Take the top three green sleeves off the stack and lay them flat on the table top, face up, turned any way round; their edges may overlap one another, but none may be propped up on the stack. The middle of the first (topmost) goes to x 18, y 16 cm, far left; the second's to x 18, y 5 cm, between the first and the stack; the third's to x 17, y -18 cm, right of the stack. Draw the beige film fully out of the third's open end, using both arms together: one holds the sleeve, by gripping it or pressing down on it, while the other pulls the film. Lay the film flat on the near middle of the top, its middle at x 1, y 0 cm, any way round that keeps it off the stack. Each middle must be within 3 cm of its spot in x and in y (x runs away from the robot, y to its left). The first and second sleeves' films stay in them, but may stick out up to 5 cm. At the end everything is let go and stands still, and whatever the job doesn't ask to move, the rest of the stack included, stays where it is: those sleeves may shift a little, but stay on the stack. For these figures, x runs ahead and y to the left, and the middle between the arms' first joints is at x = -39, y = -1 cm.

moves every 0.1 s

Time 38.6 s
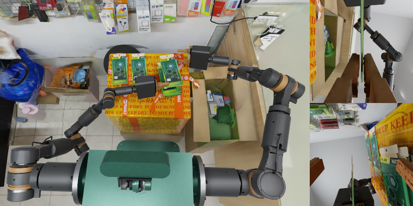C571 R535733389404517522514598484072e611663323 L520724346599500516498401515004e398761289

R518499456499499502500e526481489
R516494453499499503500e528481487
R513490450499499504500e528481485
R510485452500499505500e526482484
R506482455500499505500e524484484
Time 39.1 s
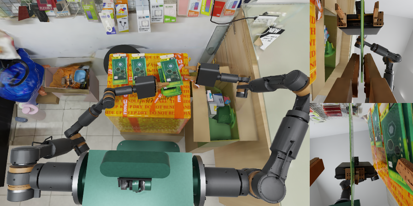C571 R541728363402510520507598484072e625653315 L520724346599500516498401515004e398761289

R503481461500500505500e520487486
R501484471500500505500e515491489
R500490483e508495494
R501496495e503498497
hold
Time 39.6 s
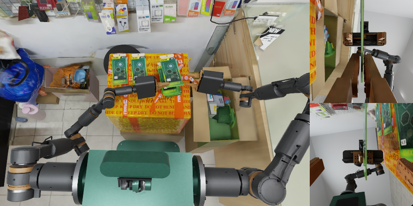C571 R541723352402505519502599484072e631649311 L520724346599500516498401515004e398761289

hold
hold
hold
R495502500500500500485
R490503501500500500485
R488502502500500500479
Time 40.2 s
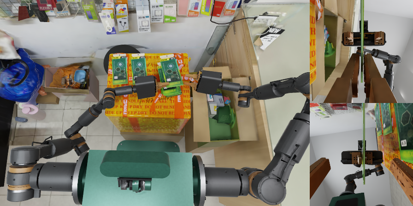C571 R539723353402505519502599484055e630650311 L520724346599500516498401515004e398761289

R488502502500500500484
R489503501500500500478
R489503501500500500483
R488503501500500500477
R488503501500500500483
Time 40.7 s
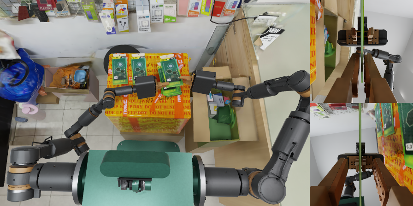C571 R533725354402506520502599484020e626651314 L520724346599500516498401515004e398761289

R494501501500500500477
R499500500500500500483
R500500500500500500492
hold
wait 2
L500500500500500500515
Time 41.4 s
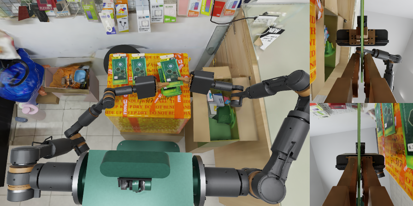C571 R531725354402505519502599484003e625652315 L520724346599500516498401515006e398761289

L500500500500500500515
L500500500499500500509
hold
hold
hold
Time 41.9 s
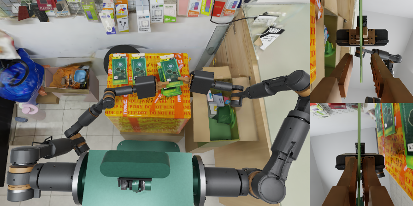C571 R531725354402505519502599484004e625652315 L520724346599500516498401515018e397761289

R498500497501498501497 L495502502501500500540
R496501495501497501497 L489503504501500500540
R495502494501497500497 L487503506501499500540
R495500494502497500497 L488503506502499500533
R495500494502497501497 L489503505502499501522
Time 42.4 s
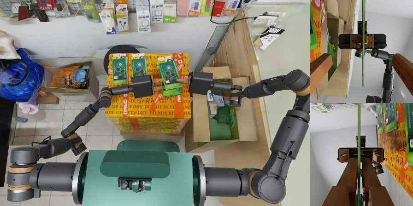C571 R529725351401504515502599486004e624653316 L515726348599499516497401513067e393761289

R495501494501496501497 L488503505501499501510
R495501494501496500497 L488502505
R496501494501497500497 L488503506501499500500
R496501494501497501497 L488502506502499500500
R495501494502496501497 L488502505
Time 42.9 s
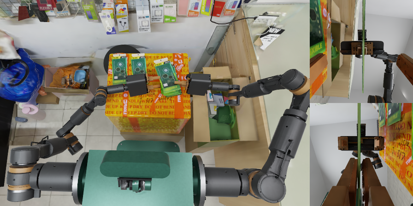C571 R527726348400503508502599489004e622654317 L508727351598499518497401511072e387761289

R495501494502496500497 L487502505502499501500
R495500494501497500497 L487502505
R495500494501497500497 L488502504501499500500
R495501494502496501497 L487502504
R496501495502496501497 L487501504502499501500
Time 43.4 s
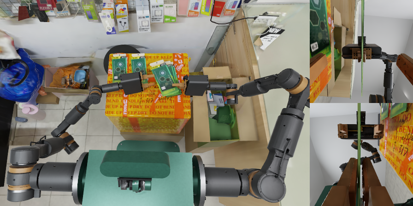C571 R524726345400502501502600492004e619656318 L502727354598499519498400508072e381760290

R496501494501497500497 L487501505
R495500494501497500497 L488501504
R495501494501497501497 L487501504501499500500
R495501495501497501497 L487500504502499500500
R496501494502496500497 L487501504502499501500
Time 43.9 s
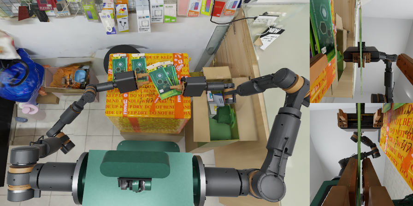C571 R521727342400501495501600494004e617657319 L495728356598499521498400505072e376759289

R496500494502496500497 L487501504
R496501495501497501497 L487500503
R497500497 L493500502
R497500497501499500497 L493500502501499500500
R497501496501498500497 L490500502502499500500
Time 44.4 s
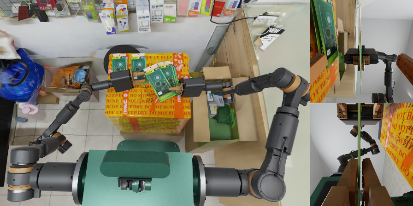C571 R520727340400501491501600496004e615657320 L489727358598499522499400503072e372759289

R498500497 L492501502
R498500497501498500497 L493500502
R497500496 L492499501501499501500
R497500497501498500497 L493500501
R499500499 L495501501
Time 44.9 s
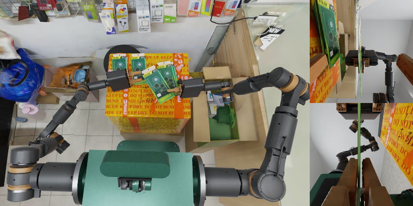C571 R518727338401501487501600498004e614657321 L486727358597499523499400501072e369758288

R498497498501498501497 L493497501
R496494495 L489494502501500500500
R497496497500498500497 L492495502
R498495497501497500497 L492495502501499501500
R497493496 L489493501
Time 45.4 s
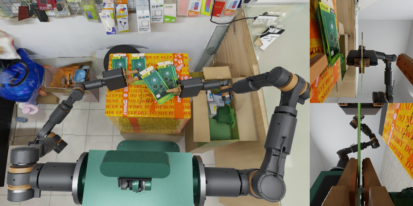C571 R517724336401500483500600499004e613656321 L481725359597500523500400500072e366757288

R498495497501499500497 L492495501
R499498499 L497499501
hold
hold
hold
L505499502500500500486
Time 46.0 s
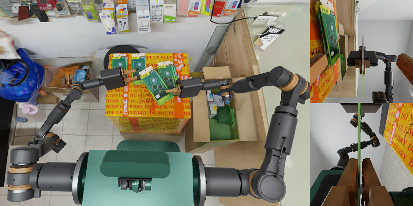C571 R516724335402500483500600500004e613655320 L480724360597500524500400500069e365757289

L511498503500500500486
L513498504500500500471
L513498504500500500476
L513497504500500500464
L512497504500500500474
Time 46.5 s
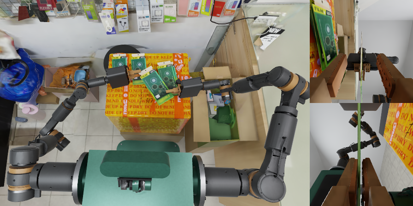C571 R516724335402500483500600500004e613655320 L486723362597501524501400500025e370756292

L507498502500500500470
L502499500500500499480
L500500500500500500491
hold
hold
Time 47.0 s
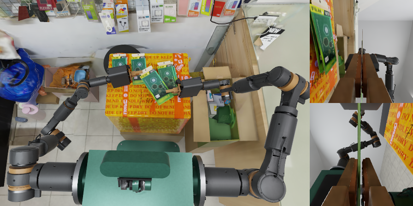C571 R516723336402500482500600500004e613655320 L487723362597500524500400500000e371756292

hold
R503500495 L497500505
R506500490 L494500510
R507500488 L492500511
R508500489 L492500511
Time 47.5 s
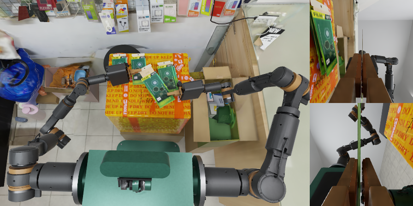C571 R518723331402500482500600501004e615654319 L485723365597500523500400500000e370755294

R508500489 L492500512
R508500489 L492499512
R508500489 L492499512
R508500489 L493500512
R508500490 L493500512
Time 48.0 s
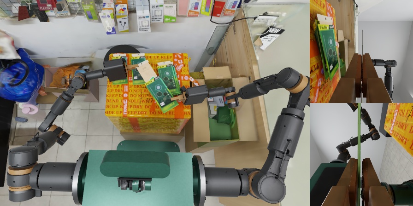C571 R522723325402500482500600501004e618653318 L482723371597500523500400500000e369752297

R507500490 L492499512
R504500494 L495499507
R504500495 L496499506
R505500492 L495500508
R505500493 L495499508
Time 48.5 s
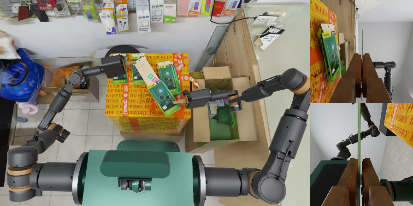C571 R525723321402500482500600500004e621652316 L479723376597500523501400500000e369751299

R504500494 L496500507
R504500494 L496500507
R504500494 L496499506
R504500495 L496499505
R507497498 L496495505
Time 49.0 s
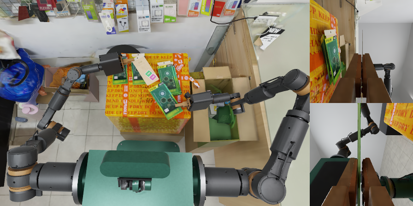C571 R527723318402501482501600500004e623651315 L476723379597501524501400500000e369749300

R510494500 L497490506
R511493502 L496488503
R511493504 L495488500
R506496503 L497494500
R502499501
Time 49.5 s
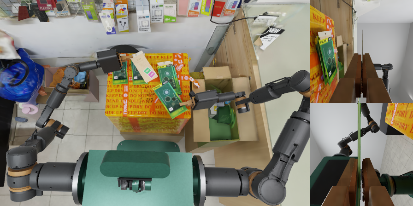C571 R532720318402500482500600500004e625648313 L475718380597500524500400500000e368747302

hold
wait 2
R502509513502501496497e499499500
R510531548507506484497e496494499
R523544588512513473497e494487497
R536535614514518470497e494485496
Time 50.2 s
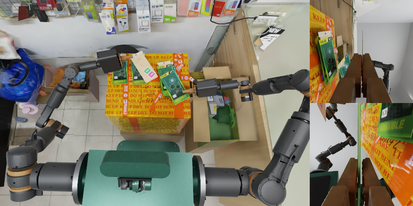C571 R541735346405531498531595508004e624645312 L475718380597500524500400500000e368747302

R541515612514519475497e494486496
R530500576510514485497e496491497
R511497529504506495497e498496499
R501499504
hold
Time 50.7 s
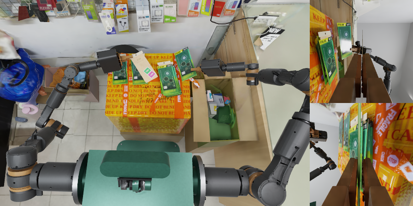C571 R551736372414548517550586511004e623642311 L475718380597500524500400500000e368747302

hold
hold
L503501496500502501500e503501500
L510505485500505504500e509503501
L517511473500509508500e515504501
L519516465500512512500e521504503
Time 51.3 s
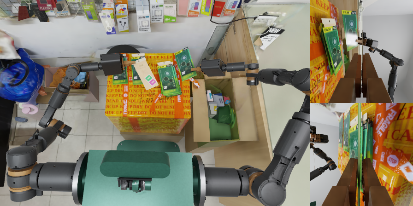C571 R551736372414548517550586512004e623642311 L479722372599511513511401499000e373748303

L517519464499512515500e525504503
L513521465498511517500e527503503
L507521470499509517500e526503502
L503518477499506514500e523503501
L500513484499503511500e518502500
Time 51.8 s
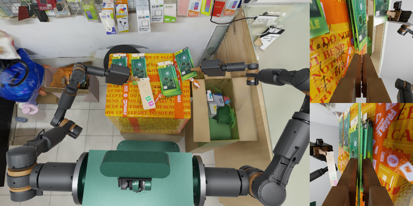C571 R551736372414548517550586512004e623642311 L483734355591540497540409497000e385750303

L499507490499502507500e511501500
L500502496e505500500
hold
hold
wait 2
R500506500 L500503500
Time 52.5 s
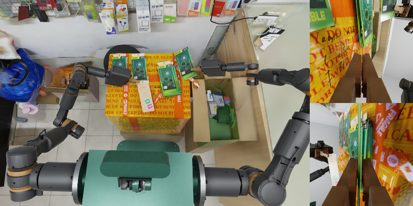C571 R551737372414548517550586512004e623642311 L483736354590544495544410497000e388750303

R499511500 L500506500
R499513499 L500507500
R500513499 L500507500
R500513499 L500507500
R499514500 L500507500
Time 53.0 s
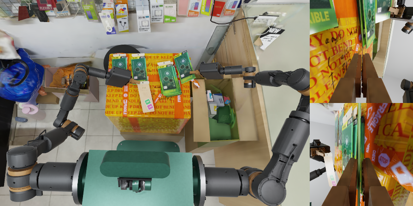C571 R551743371414548517550586511004e623646313 L483738354590544495544410497000e388751302

R496511499 L500507500
R494509498 L500507500
R493504498 L500507500
R494501498 L500507500
R497500499499500499540 L500507500
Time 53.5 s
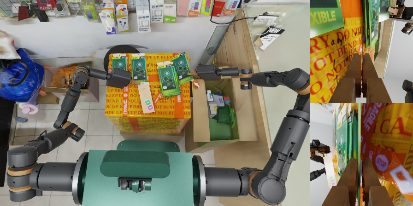C571 R548746371414548517550586511008e621649315 L483742354590544495544410497000e387753301

R499500500498500499540 L500507500
R500500501498501499540 L500505500500500501540
R501501501498502499530 L500502500500500501540
R501500501495503498519 L499500500500500501540
R501501502492504496508 L499500500500500502540
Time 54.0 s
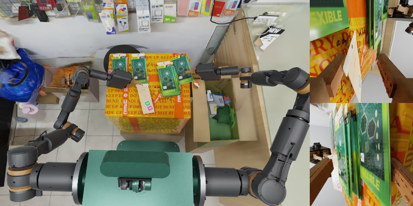C571 R548747371416552517553585503053e619647315 L483744354589545495545411497038e387753300

R501501503490506495500 L500500500500500502540
R502501504488507494500 L500501500500500502529
R504500502494503495500 L499502500500500507517
R507500500 L498502500500500511506
R507501499499500498500 L494501500501500511500
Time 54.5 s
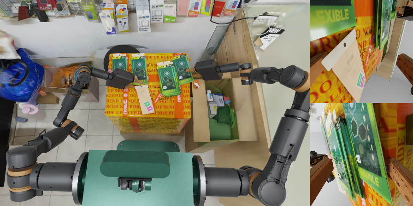C571 R551747372422560516559580488053e615642314 L482745354583555495555416497072e387750304

R507501499 L489502501501500511500
R504500499 L492501501501500506500
R504500499 L495500501
R506500499 L494500500
R507500499 L492500500
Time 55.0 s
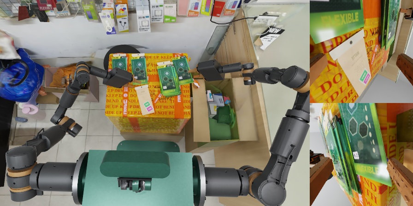C571 R553747371422561515560579488053e615642314 L478745354580561496560420496072e385747306

R507499499 L492500501
R508495499 L492496501
R509492499 L491492501
R507489500500500499515 L493489501
R505487500500500499515 L495488501
